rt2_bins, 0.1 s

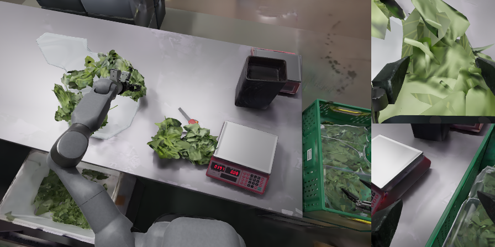R 300 -577 288, 70 39 -59, 48 -88 -2, 88. L 777 419 121, 66 -12 -74, -17 -99 1, 78. Camera 103 37 1076, 43 5 -90, 12 -99 0

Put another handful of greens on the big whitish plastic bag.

0 128 128 128 128 128 128 0 130 138 125 128 127 130 49
